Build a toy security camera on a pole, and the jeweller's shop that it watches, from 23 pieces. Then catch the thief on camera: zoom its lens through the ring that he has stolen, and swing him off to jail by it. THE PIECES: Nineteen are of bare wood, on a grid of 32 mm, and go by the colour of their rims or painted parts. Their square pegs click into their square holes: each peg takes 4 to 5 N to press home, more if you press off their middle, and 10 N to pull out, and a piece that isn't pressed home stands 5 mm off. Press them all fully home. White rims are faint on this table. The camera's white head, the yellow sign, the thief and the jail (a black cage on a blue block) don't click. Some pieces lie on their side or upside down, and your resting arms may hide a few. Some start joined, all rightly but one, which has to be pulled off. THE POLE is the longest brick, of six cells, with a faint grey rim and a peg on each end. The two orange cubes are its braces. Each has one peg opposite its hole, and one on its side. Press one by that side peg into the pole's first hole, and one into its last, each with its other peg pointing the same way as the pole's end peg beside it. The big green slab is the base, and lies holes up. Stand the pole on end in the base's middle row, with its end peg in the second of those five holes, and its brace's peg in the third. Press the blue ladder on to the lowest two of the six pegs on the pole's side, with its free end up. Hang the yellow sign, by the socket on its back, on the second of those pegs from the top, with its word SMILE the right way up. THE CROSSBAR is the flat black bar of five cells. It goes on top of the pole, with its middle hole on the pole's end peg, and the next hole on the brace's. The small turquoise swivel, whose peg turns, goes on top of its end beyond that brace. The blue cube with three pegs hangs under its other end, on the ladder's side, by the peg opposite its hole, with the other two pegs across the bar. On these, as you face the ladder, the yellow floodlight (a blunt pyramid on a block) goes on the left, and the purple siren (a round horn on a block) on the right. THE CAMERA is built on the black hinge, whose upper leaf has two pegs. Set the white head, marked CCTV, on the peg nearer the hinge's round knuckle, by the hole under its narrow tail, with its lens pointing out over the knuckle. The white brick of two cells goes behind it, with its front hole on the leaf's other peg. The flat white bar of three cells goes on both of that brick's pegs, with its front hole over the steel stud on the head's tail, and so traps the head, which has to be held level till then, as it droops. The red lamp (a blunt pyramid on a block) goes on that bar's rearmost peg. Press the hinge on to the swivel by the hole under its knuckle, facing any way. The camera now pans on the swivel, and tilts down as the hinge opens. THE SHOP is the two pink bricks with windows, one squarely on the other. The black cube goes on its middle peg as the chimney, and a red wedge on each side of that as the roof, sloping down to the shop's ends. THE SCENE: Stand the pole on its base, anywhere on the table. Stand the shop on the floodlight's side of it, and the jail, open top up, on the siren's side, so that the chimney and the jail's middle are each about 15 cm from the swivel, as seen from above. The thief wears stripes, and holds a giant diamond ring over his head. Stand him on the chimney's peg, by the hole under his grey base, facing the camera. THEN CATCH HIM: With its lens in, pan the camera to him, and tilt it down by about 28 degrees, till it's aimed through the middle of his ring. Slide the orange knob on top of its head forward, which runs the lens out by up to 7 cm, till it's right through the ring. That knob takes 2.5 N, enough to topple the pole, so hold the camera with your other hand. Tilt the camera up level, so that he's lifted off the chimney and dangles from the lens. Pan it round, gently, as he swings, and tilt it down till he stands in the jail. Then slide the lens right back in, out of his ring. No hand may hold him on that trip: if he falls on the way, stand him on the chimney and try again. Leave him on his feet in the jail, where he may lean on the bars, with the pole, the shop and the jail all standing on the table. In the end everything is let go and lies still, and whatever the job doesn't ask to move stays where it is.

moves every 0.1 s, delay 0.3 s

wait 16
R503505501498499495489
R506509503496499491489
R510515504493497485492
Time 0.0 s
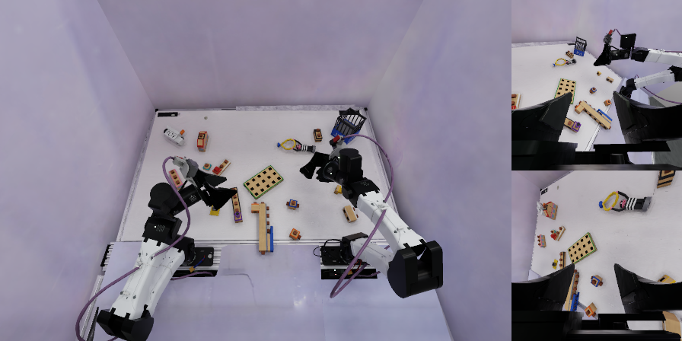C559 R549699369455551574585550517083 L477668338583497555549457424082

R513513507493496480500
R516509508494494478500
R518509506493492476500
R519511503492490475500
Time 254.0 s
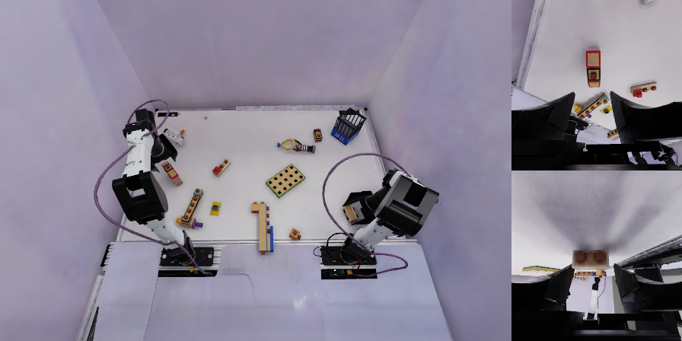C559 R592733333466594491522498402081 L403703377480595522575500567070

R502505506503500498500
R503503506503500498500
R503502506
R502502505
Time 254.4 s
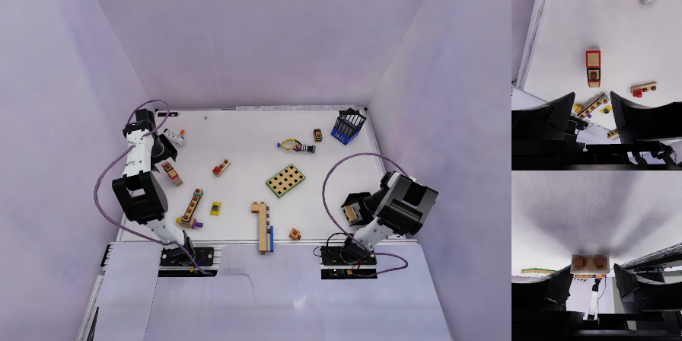C559 R591736333466594491521498402081 L403703377480595522575500567070

R502502504
R502502504
R502501504
R503501504
R503501505
R503501505
R503501505
R503501505
R503501505
R502501504
R502501504
R501500502
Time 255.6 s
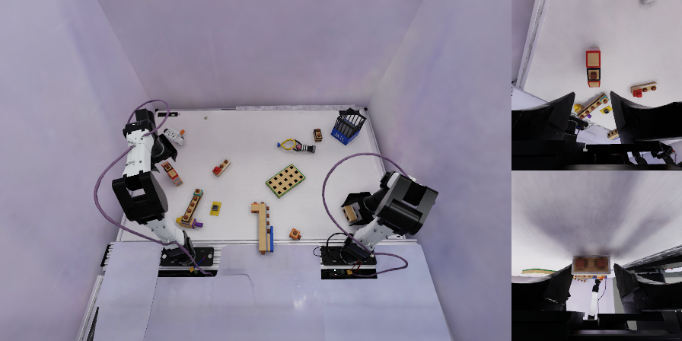C559 R591736333467594492521499402081 L403703377480595522575500567070

R501500502
hold
hold
R501500501500500500460
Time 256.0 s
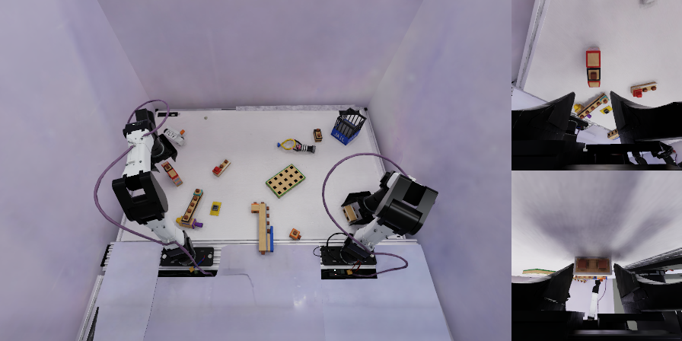C559 R592736334467594493521500402081 L403703377480595522575500567070

R501500501500500500460
R501500501500500500460
R501499501500500499460
R501499501500500499460
R501499501500500499460
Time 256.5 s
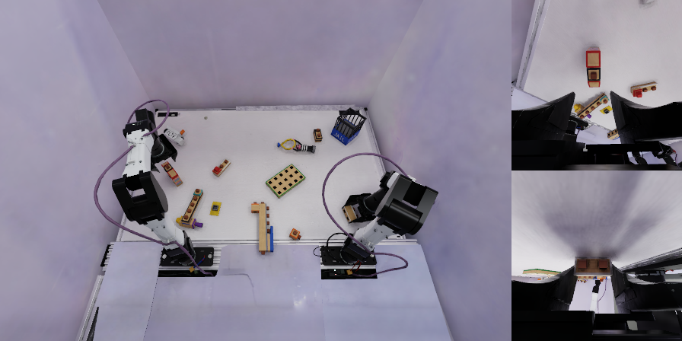C559 R592736334467594493521500402063 L403703377480595522575500567070

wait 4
R502488501
R502477502
R501463507503496499490
R499452511506493499490
R495459517510487499490
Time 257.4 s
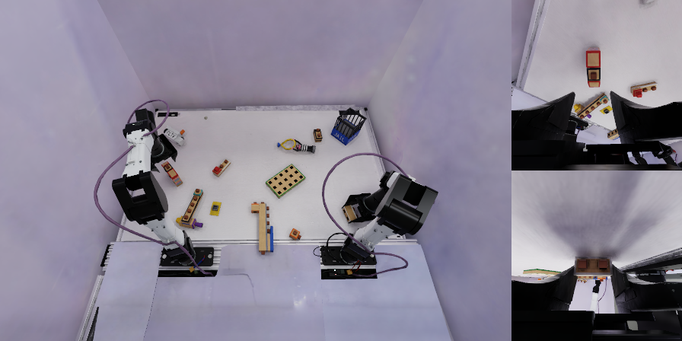C559 R592736335467594493521500402063 L403703377480595522575500567070

R490471520512483500490
R486483523514479502490
R485487526516477502490
R487488532519477501490
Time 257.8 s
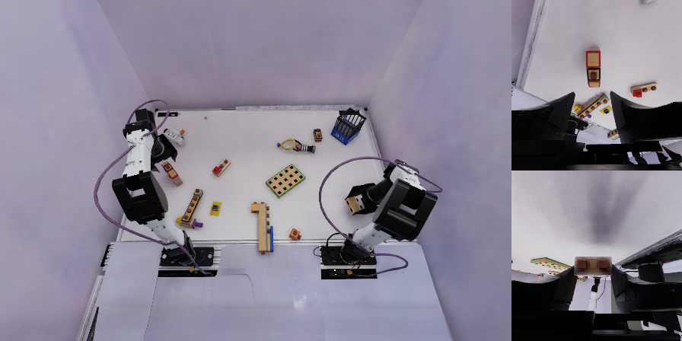C559 R592725341472596498527506404063 L403703377480595522575500567070

R488489536521476500490
R487492539522476500490
R485494540522476501490
R483498541522476501490
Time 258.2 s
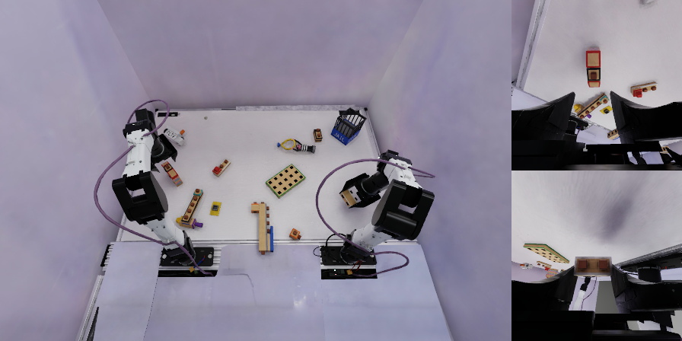C559 R588722346471596502544516411063 L403703377480595522575500567070

R482500541522476501490
R480500541523476501490
R479500542525476501490
R477499542525476502490
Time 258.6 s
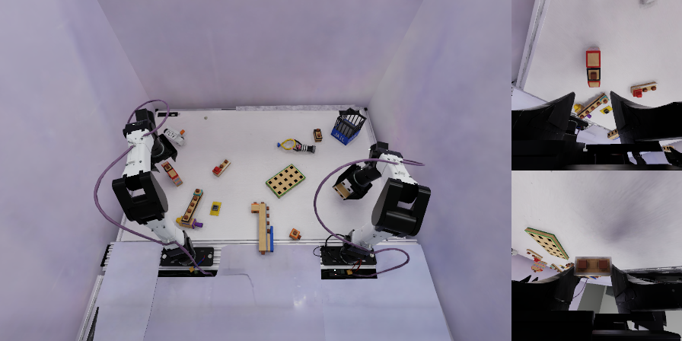C559 R581721355468594511564530429063 L403703377480595522575500567070

R475498542526475502490
R473497541525475502490
R471496541526475502490
R469494541527475503490
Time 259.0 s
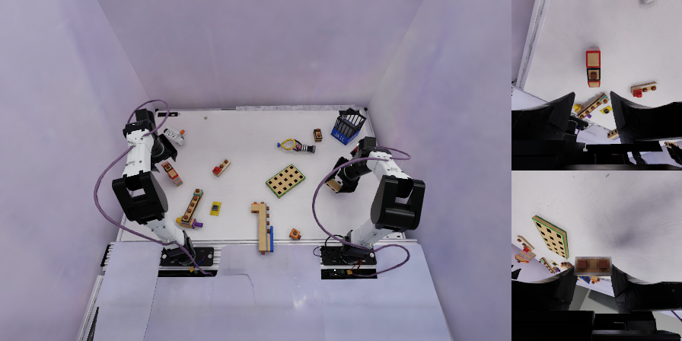C559 R574723363464591519576540450063 L403703377480595522575500567070

R468493540527475504490
R466491538527475504490
R464490537527475504490
R461488535528475505490
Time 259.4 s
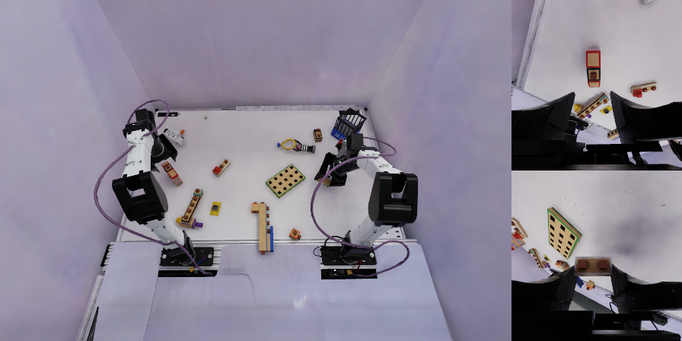C559 R565724370458587524584548475063 L403703377480595522575500567070

R460487534528475505490
R459487532528475506490
R457486531528475506490
R455484529529475507490
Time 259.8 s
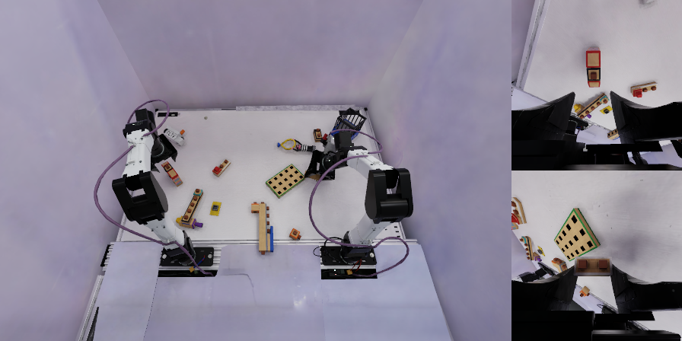C559 R554725375449582528585552502063 L403703377480595522575500567070

R454483527529475507490
R453481525530475508490
R452480523530475508490
R451479520530475509490
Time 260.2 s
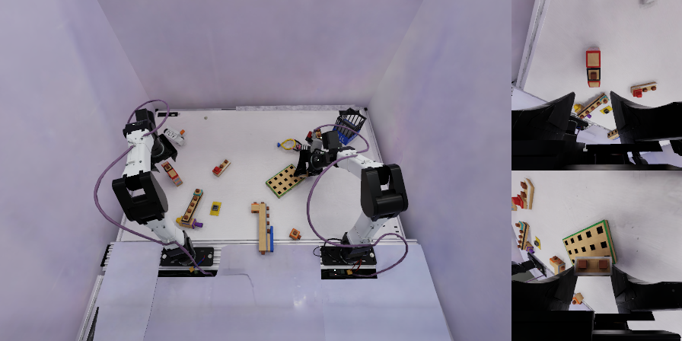C559 R542725379440575529580553529063 L403703377480595522575500567070

R450478518530475510490
R449477515529475510490
R449476513530475511490
R448478510530476512490
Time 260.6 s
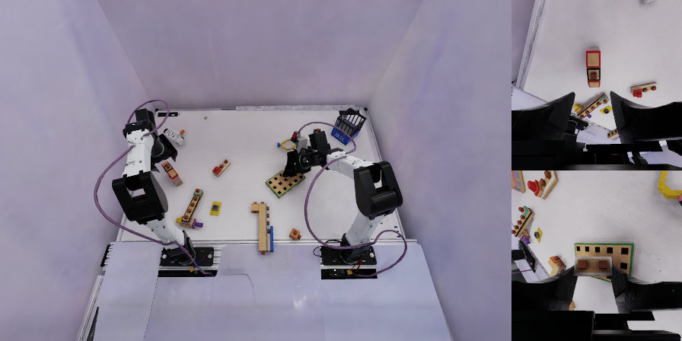C559 R528724380431567527568549554063 L403703377480595522575500567070

R448480508530476512490
R448484505530476513490
R449488501529476513490
R450488498529476514490
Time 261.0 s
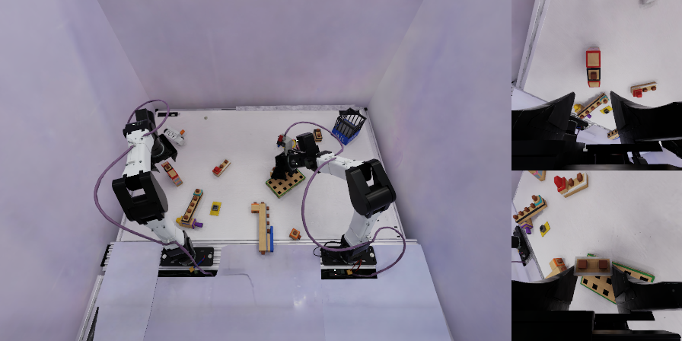C559 R514722379421558522551542575063 L403703377480595522575500567070

R451488494529477514490
R455488492528478514490
R458488489527479514490
R464493489524481514490
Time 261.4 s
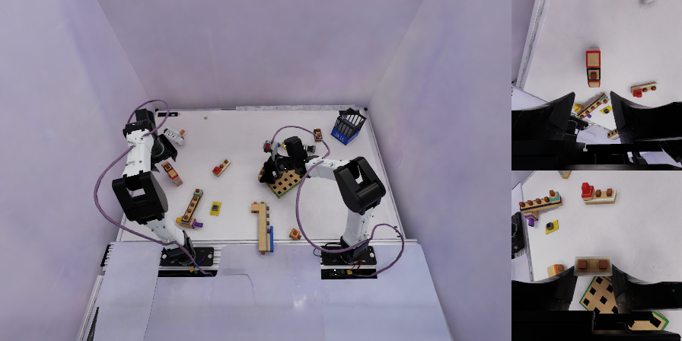C559 R500723375413548514531530590063 L403703377480595522575500567070

R468498488522483513490
R477509492519487511490
R484514496516490510490
R491510500513493508490
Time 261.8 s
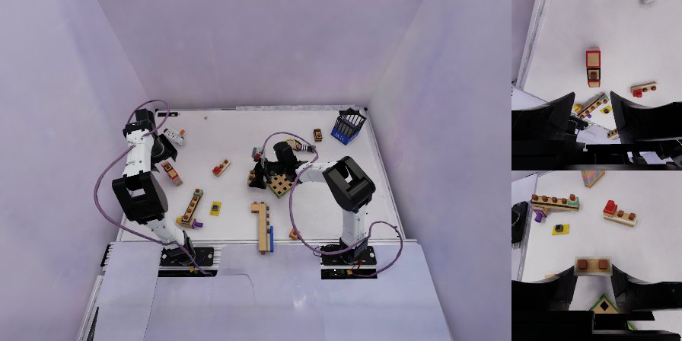C559 R488724370408538505512517598063 L403703377480595522575500567070

R494507504511495508490
R495502504511496507490
R496501504510496507490
R497502502509496506490
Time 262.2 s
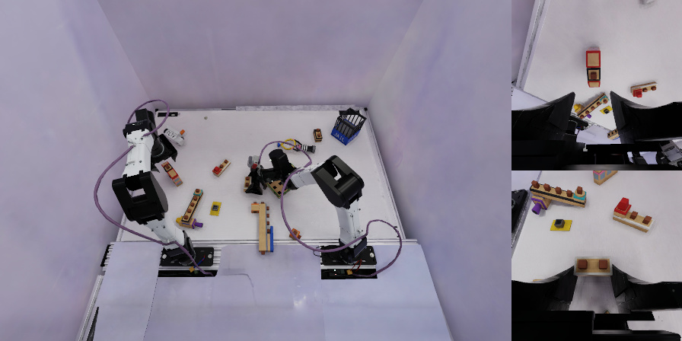C559 R484731368406535500504511599063 L403703377480595522575500567070

R498502501508496506490
R499503501507496505490
R500505500507497504490
R501506499506497503490
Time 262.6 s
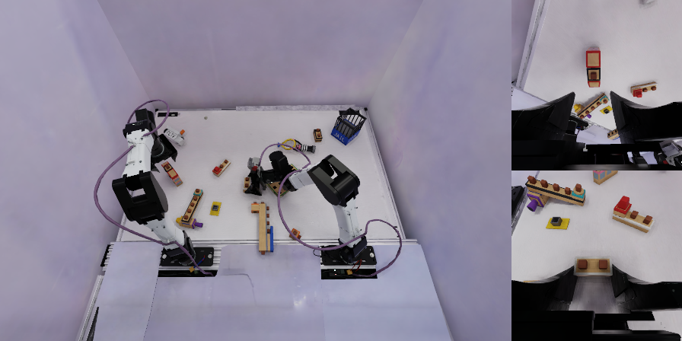C559 R483733368406533500503508600063 L403703377480595522575500567070

R502508499505498502490
R502510499504498502490
R502510499503498501490
R503509498503498501490
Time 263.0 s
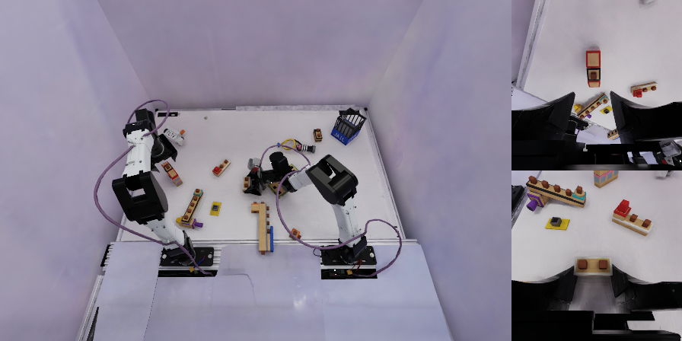C559 R482734369405530500502505600063 L403703377480595522575500567070

R504509498
R504509497
R504509497
R504509497
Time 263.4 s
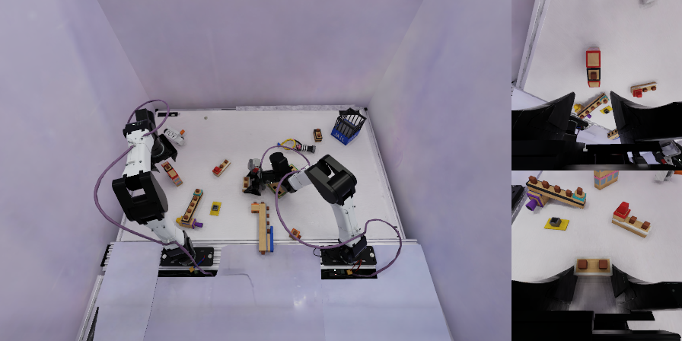C559 R482734369404529500501503600063 L403703377480595522575500567070

R504509497
R504509497
R504509498
R504508498
R504508498
R504508498498500498490
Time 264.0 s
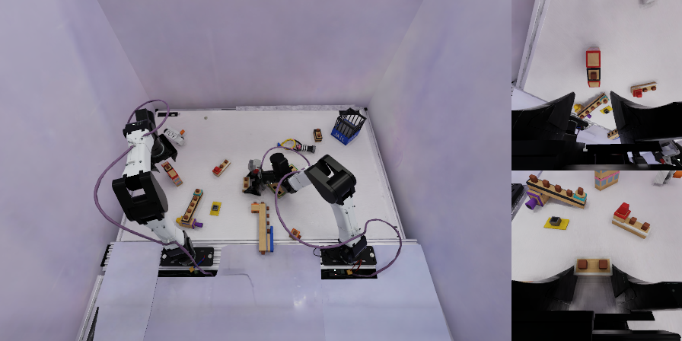C559 R482734369404528500500501600063 L403703377480595522575500567070

R504508498498500498490
R504508498498501498520
R504508499498501498520
R504508499498501498519
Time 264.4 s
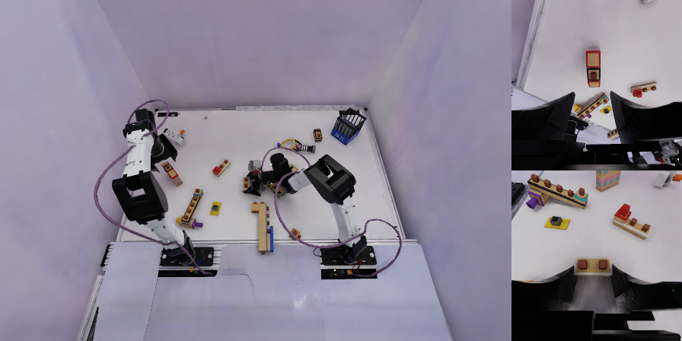C559 R482734369404527500499500600063 L403703377480595522575500567070

R504508499498501498500
R504508499498501497500
R504508499498501497500
R504508499498501497500
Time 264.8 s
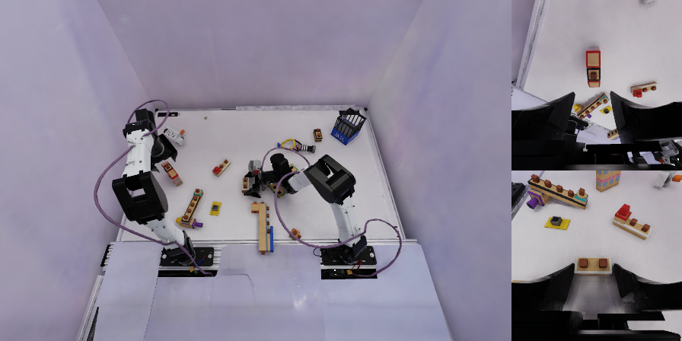C559 R482734369404527500499500600081 L403703377480595522575500567070

R504504498497501497500
R505500498496501496500
R505495497495500496500
R506490496495500495500
R505482497495501496500
R505475498496501496500
R504468502496502497500
R503460506498504498500
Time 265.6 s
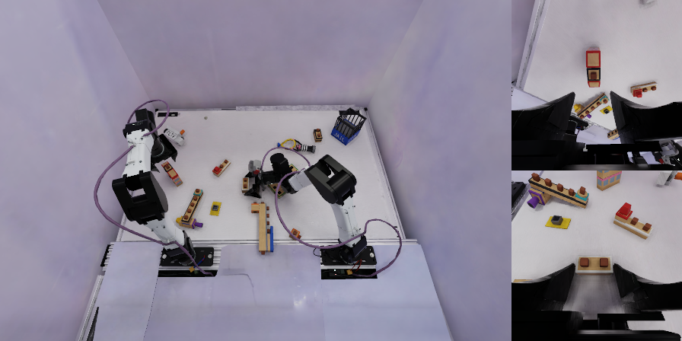C559 R482734368404529499499501600081 L403703377480595522575500567070

R503453520499508498500
R503445535501512498500
R505447550502516497490
R509454559501519497490
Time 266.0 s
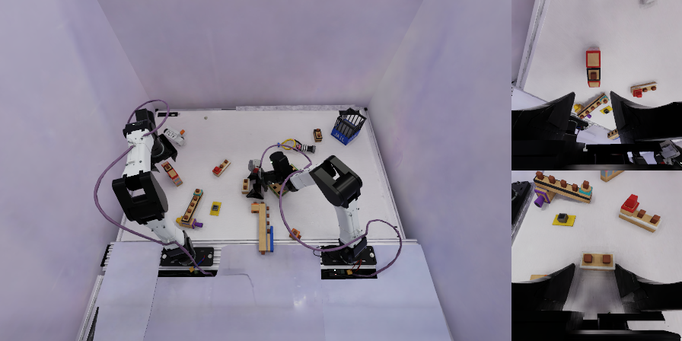C559 R485733365406535496500509600081 L403703377480595522575500567070

R514464558500520496492
R518470556498520495500
R519474555497521495500
R518477551497519495500
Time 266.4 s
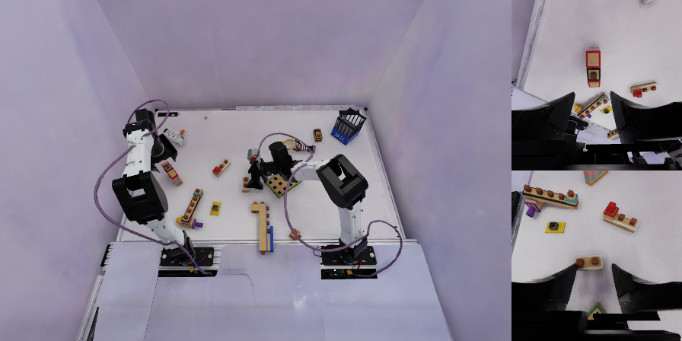C559 R486726375409541505511511599073 L403703377480595522575500567070

R521482552496520495500
R525486551495520494500
R525487547495520494500
R528484547496520494500
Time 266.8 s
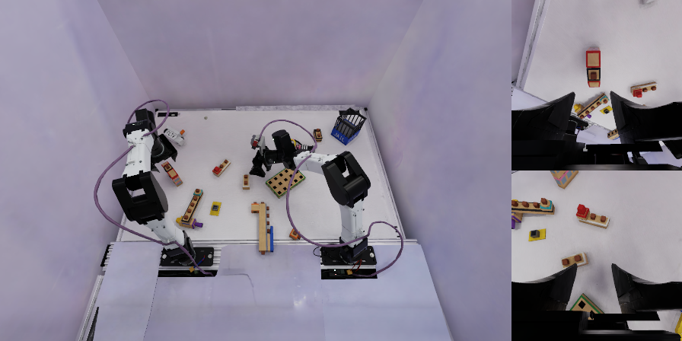C559 R491722388414547518527513595072 L403703377480595522575500567070

R530481546496521494500
R529480544497519495500
R533480544497520494500
R537481543497521494500
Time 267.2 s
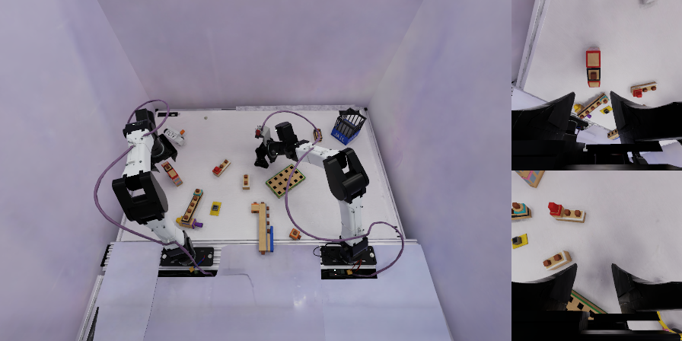C559 R497723398420554526541516590072 L403703377480595522575500567070

R535481539497520494500
R538481537497520494500
R540480536497521494500
R538480534497519494500
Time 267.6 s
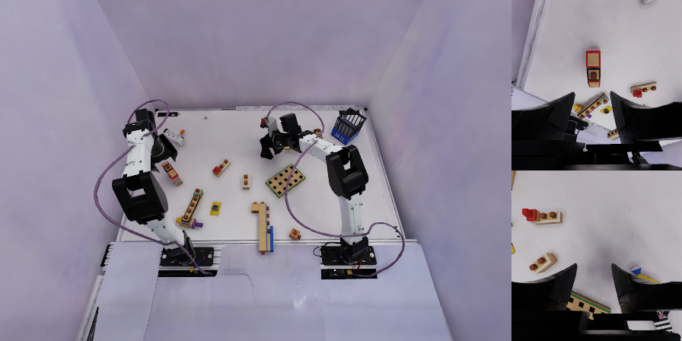C559 R507722409431563536558518580072 L403703377480595522575500567070

R542479533497520494500
R545478531497521494500
R544479527498520494500
R546478526498520494500
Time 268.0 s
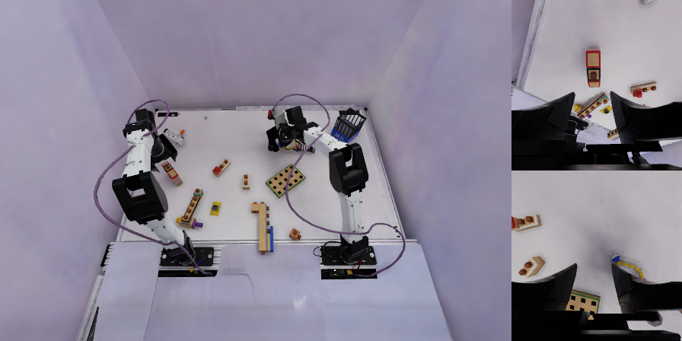C559 R517721417442570542570517569072 L403703377480595522575500567070

R548476526498521494500
R544476524499519494500
R547475522499520494500
R550475520499520494500
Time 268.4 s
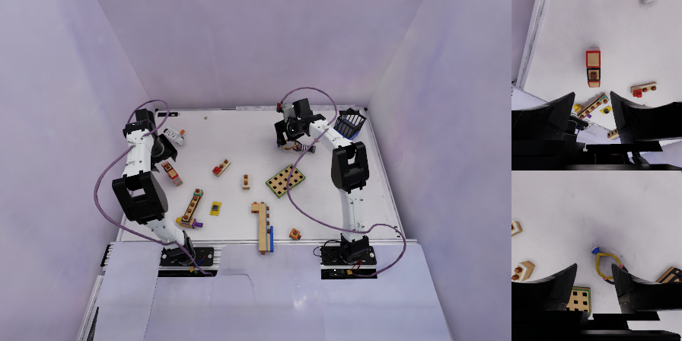C559 R529719423454576546581515556072 L403703377480595522575500567070

R546475518499519495500
R549474516499519495500
R551474514499520494500
R545475511500518495500
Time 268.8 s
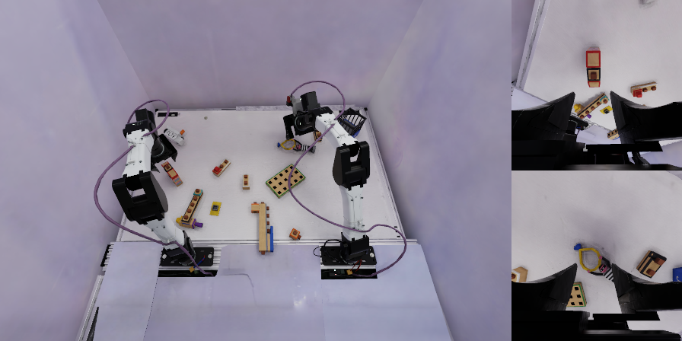C559 R540717428466581548590512543072 L403703377480595522575500567070

R547476509500519494500
R550476506499519494500
R540477506500516495500
R543481505500517495500
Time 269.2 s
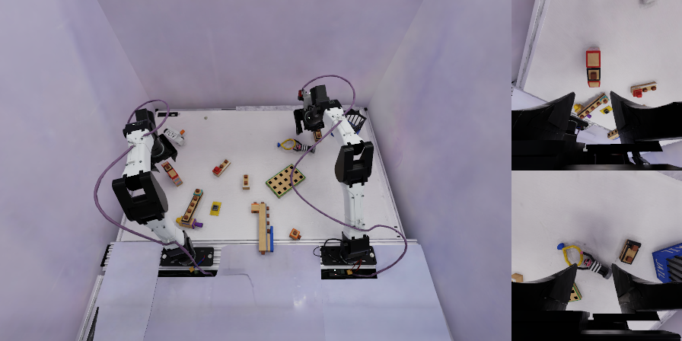C559 R551714431477584549595509531072 L403703377480595522575500567070

R544485502499517494500
R535487503500514495500
R529494506502512496500
R521500508503509496500
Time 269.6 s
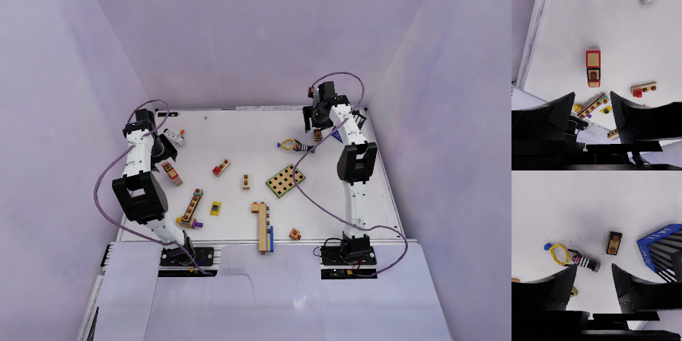C559 R562712431486587547598505518072 L403703377480595522575500567070

R516502510504508497500
R513504512505507498500
R512504514506506498500
R511502515507506499500
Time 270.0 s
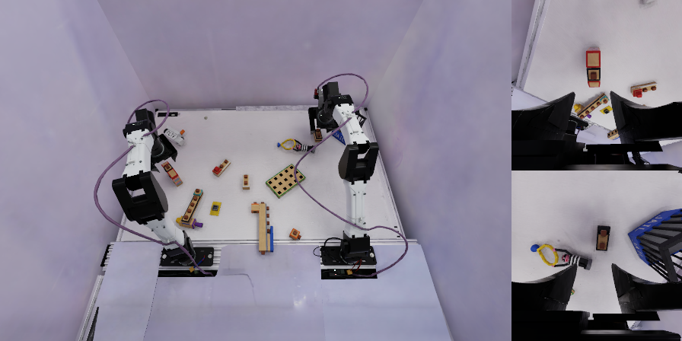C559 R569715430494590543599502510072 L403703377480595522575500567070

R511499516508506499500
R511494517508505499500
R511493516508505499500
R511492517508505499500
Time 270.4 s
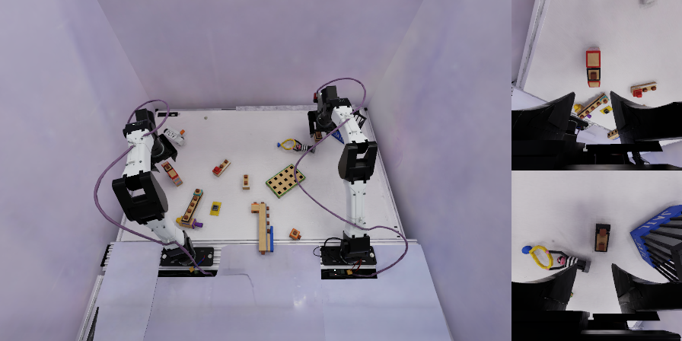C559 R570720429495591541600501509072 L403703377480595522575500567070

R511494516508505499500
R511493515508505499500
R511492513507505499500
R511489513507505499500
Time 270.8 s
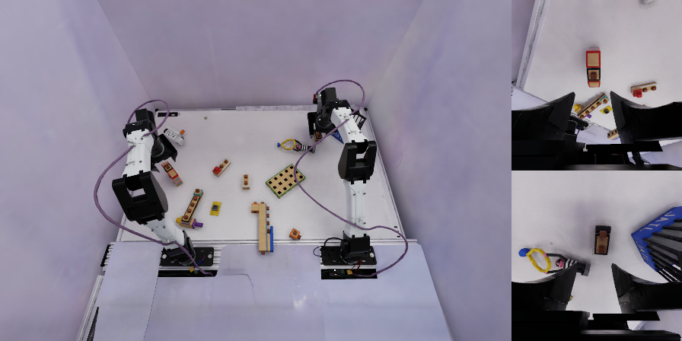C559 R570722430495591542600501509072 L403703377480595522575500567070

R510486514508505499500
R510486514508505499500
R510486513507505499500
R511485513507505499500
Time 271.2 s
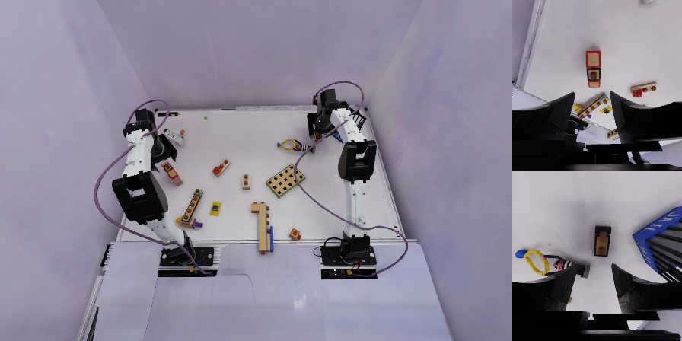C559 R570724430495591542600501509072 L403703377480595522575500567070

R510485513507505499500
R510484513507505499500
R510484513507505499500
R511485513507505499500
R511485513507505499500
R510484513507505499500
R510484513507505499500
R510485513507505499500
R510484513507505499500
R511485513507505499500
R510485513507505499500
R510484513507505499500
R510485513507505499500
R510484513507505499500
R511484513507505499500
R510484513507505499500
R510484513507505499500
R510484513507505499500
R511485513507505499500
R512496517508506499500
R512506521509506499500
R510507520508506499500
R509513518507505499500
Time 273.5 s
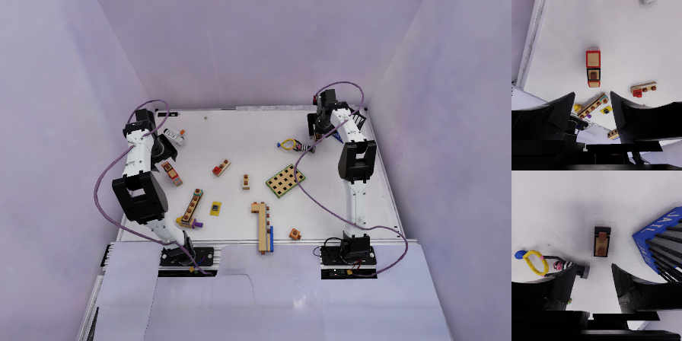C559 R570724430495591542600501509072 L403703377480595522575500567070

R508513518506504500500
R507512517506504500500
R507506516506504500500
R507504514506504500500
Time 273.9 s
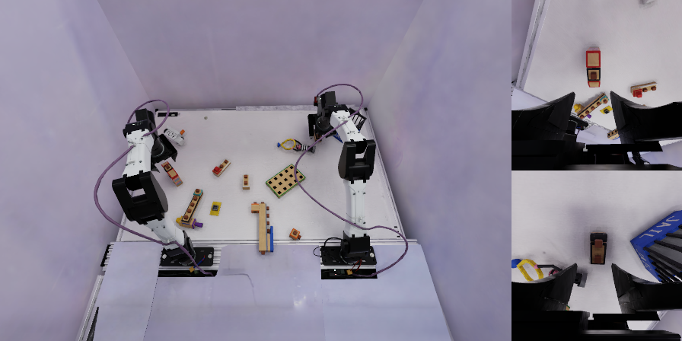C559 R572728433497589545600501506072 L403703377480595522575500567070

R506501513506504499500
R507501513505504499500
R507502513505503499500
R506501512504503500500
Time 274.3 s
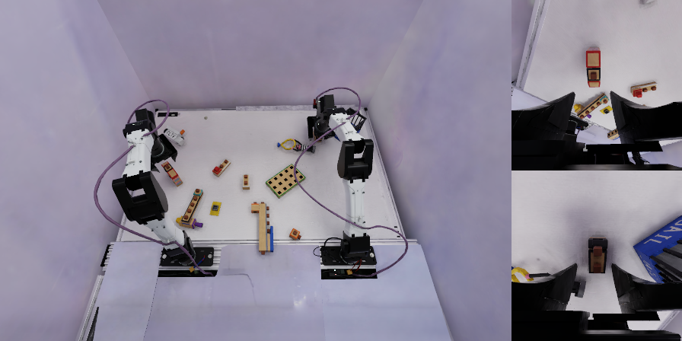C559 R572733435497589545600501506072 L403703377480595522575500567070

R506499513505503500500
R506500513505503500500
R506500513505503500500
R506500511505503500500
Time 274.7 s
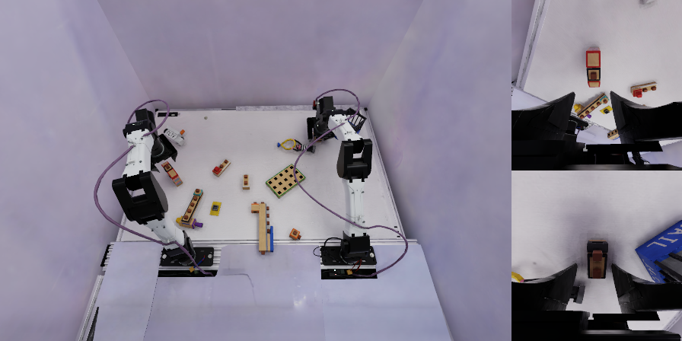C559 R572736436497589546600500505072 L403703377480595522575500567070

R506500510504503500500
R506500508503503500500
R506500507503503500500
R506500507503503500500
